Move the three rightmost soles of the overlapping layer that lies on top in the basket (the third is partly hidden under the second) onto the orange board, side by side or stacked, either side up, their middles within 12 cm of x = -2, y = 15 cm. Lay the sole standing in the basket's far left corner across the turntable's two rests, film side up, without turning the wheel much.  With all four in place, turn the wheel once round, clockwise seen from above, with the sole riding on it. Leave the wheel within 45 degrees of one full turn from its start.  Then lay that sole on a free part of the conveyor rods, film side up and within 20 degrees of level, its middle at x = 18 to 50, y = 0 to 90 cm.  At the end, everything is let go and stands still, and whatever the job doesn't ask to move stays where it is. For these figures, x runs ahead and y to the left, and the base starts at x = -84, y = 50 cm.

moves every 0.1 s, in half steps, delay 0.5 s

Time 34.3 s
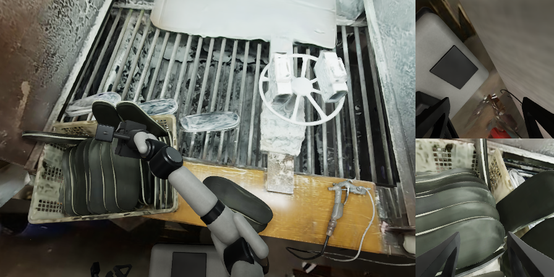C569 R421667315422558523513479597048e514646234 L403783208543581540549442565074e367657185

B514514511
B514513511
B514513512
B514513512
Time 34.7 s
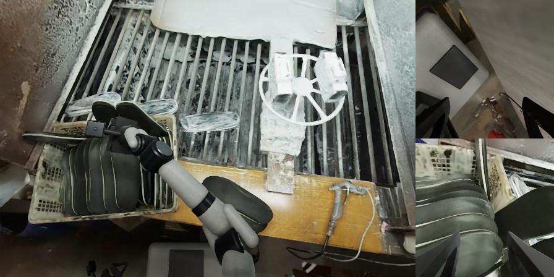C569 R414667317421558521510479597048e509646239 L399783210542581541547442566074e364657186

B513514512
B513514512
B513514511
B514513511
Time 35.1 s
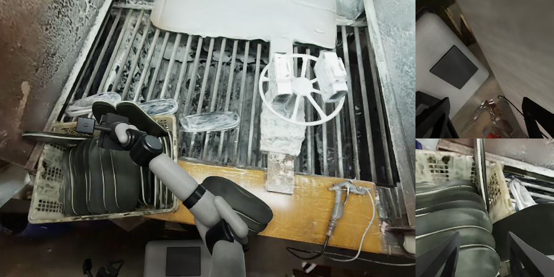C569 R407667320421558519508479597048e504646244 L395783212541581542546442567074e360657188

B514513512
B514513512
B514514512
B514514512
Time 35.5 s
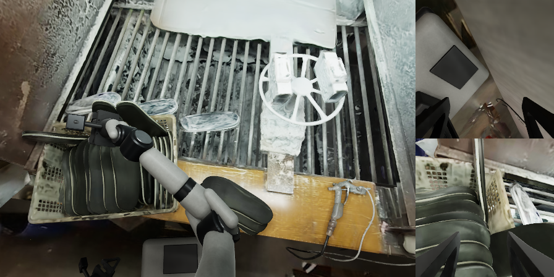C569 R399667322420558517505479598048e498646249 L390783214540581544544442568074e356657189

B514514511
B514513511
B514513511
B511510508
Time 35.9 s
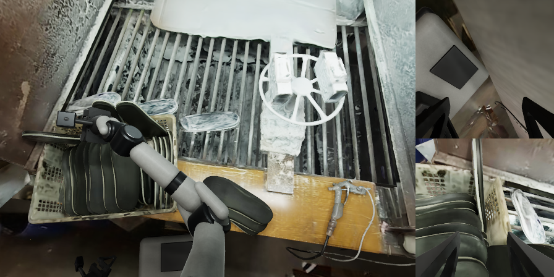C569 R392667324420558515503479598048e494646253 L386783216539581544542442569074e352657190

B507506505
hold
hold
hold
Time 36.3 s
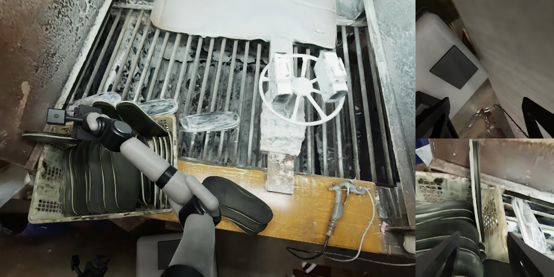C569 R385667326419558513501479598048e489646257 L381783218538581545541442570074e349657191

hold
R476532502
R451566503498498500500
R438586496
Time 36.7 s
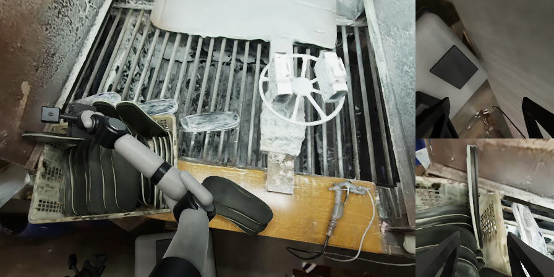C569 R382667327419558512500479598048e485647260 L379783219537581546540442571074e347657192

R438582496
R440562500
R440550498
R450536501
R457526504
R463520504500500502495
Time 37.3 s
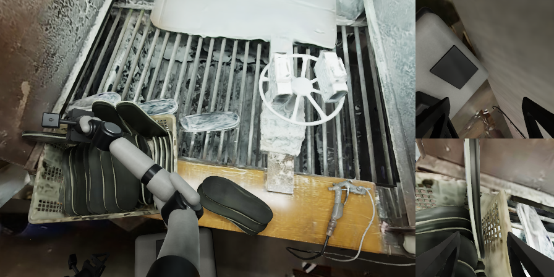C569 R372682329420558512499479598048e475648259 L379783219537581546540442571074e347657192

R466516500500500502495
R478504500498500502460
R490496499498500502460
R498494502500500500474
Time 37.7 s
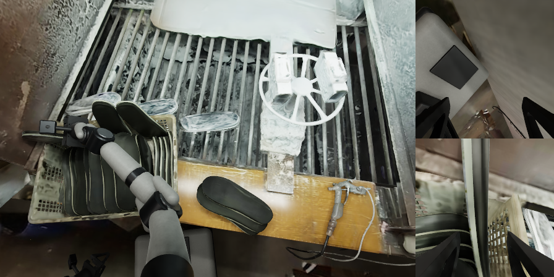C569 R363691329420558511498479598048e464647259 L379783219537581546540442571074e347657192

R500496502500500500484
R500496500500500500484
R500496500500500500484
hold
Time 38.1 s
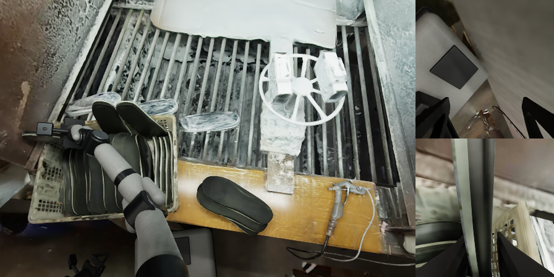C569 R358695329419558511499480598023e457644259 L379783219537581546540442571074e347657192

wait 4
R498496500
R498496500
hold
hold
R502484500
R504470500
R506446501
R512434501
R514418499
R518410498
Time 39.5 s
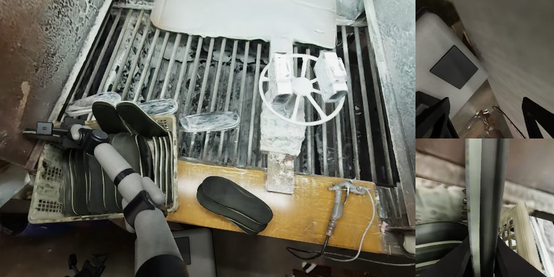C569 R358694329419558511499480598018e457644259 L379783219537581546540442571074e347657192

R519398492
R519390490
R530388485499502506490
R540390480495506510490
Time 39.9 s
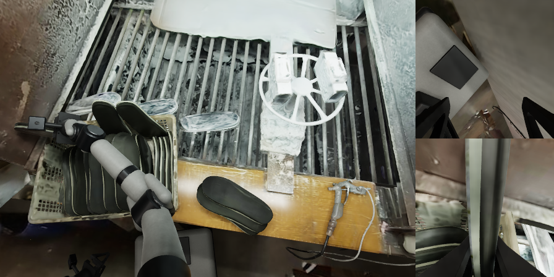C569 R359683329419558512499479598018e462644260 L379783219537581546540442571074e347657192

R566400483490514517490
R582406482488520523490
R602430489485526529490
R615456494481530532490
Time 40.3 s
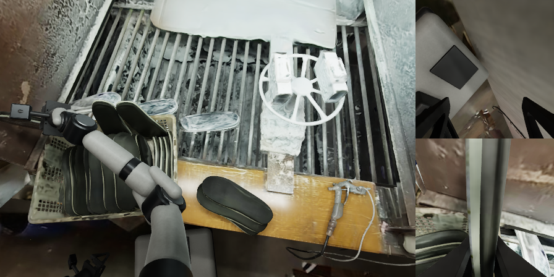C569 R363659327418556512500479598018e470642262 L379783219537581546540442571074e347657192

R626480505478532536490
R626492507478532536490
R626498509478530536490
R624500509478530538490
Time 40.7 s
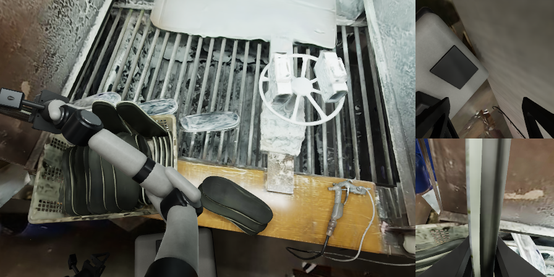C569 R376639322412545516511487598018e479646261 L379783219537581546540442571074e347657191

R624496509480530538490
R620494507480530538490
R622492511480530540490
R620490508480530540490
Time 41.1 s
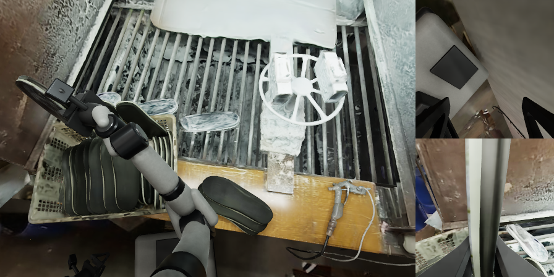C569 R401632323409526532534506594018e486662249 L379783219537581546540442571074e347657191

R620490508480530540490e452514475
R620486508482528540490e453504491
R622488511482528538490
R623486513482530538490
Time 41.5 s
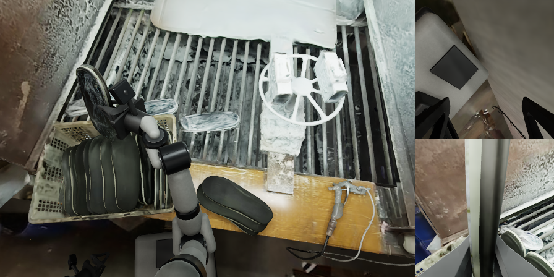C569 R428631325413508549549530582018e482674237 L379783219537581546540442571074e347657192

R621484515484528539490
R619482518486526537490
R618488524486524535490e489452551
R616488526489522533490e509452553
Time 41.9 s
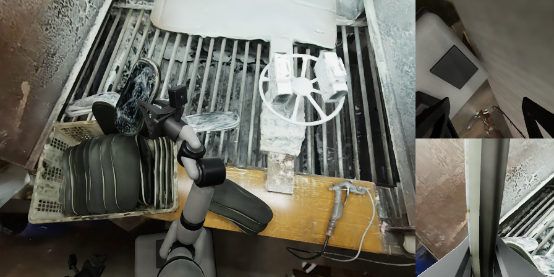C569 R454630328426494567554555564018e473677233 L379783219537581546540442571074e347657191

R618490528489520529490
R617492532489518527490
R615492534491518525490
R619492535492518523490
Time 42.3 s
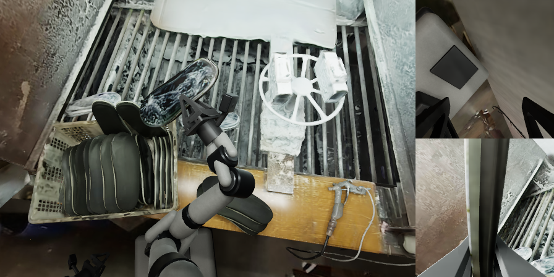C569 R481630330446487583549575544018e463670240 L379783219537581546540442571074e347657191

R621494535490518523490
R625492535490520523490
R625488535490520523490
R625490535490520523490e578440522
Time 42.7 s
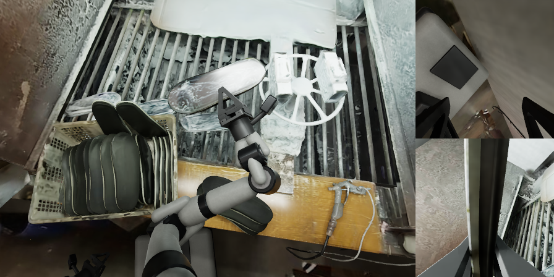C569 R510631337465486592535590527018e469659251 L379783219537581546540442571074e347657191

R629490534492520521490e585442513
R632494530492520523490
R620492525492520521490
R602484521492516517490
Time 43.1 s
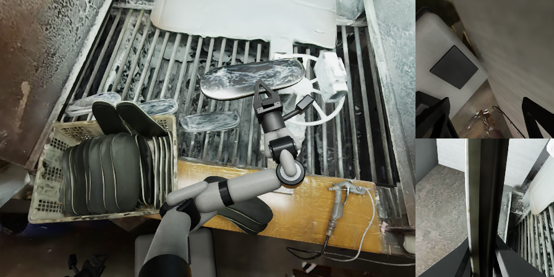C569 R532633343478489597523596516018e478648258 L379783219537581546540442571074e347657191

R573486514495510512490
R552490507497508508490
R528494503
R508494501
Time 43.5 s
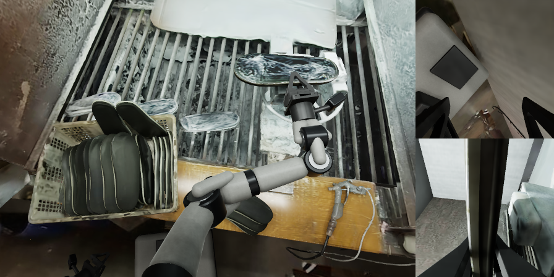C569 R559636351495496600505600504018e495636261 L379783219537581546540442571074e347657191

R498494502
R500494502
R500496502
R500494502
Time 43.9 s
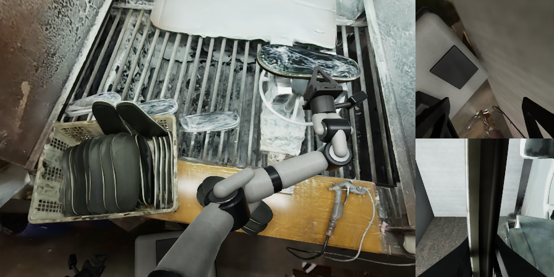C569 R570635353501499600499600501018e505628260 L379783219537581546540442571074e347657191

R500494500
R500494500
R500496500
hold
hold
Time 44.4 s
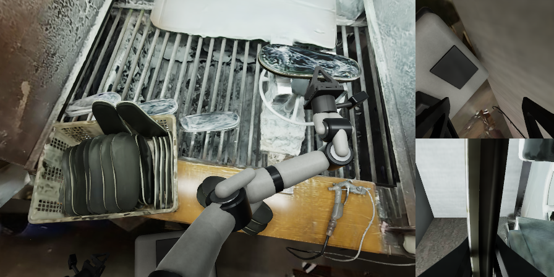C569 R570635353501499600499600501018e505628260 L379783219537581546540442571074e347657191

hold
R503522512496504498490
R503546526494508497490
R500548518496504500490
R500540502
R504520496500502500507
R504502498
